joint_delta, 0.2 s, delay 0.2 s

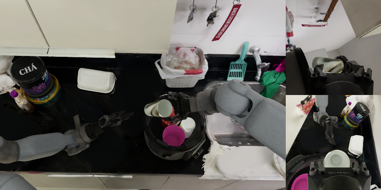R joints -92 -44 68 115 72 -7 -42, 413 -45 528, 22 64 -73, 89 17 42, 65. L joints 160 29 -73 -102 -147 1 79, 415 76 477, 29 -82 50, -36 39 85, 80. Camera 29 10 1308, 49 1 -87, 5 -100 2

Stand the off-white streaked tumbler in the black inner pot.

R499361517389565395365479 L500500500500500500500501
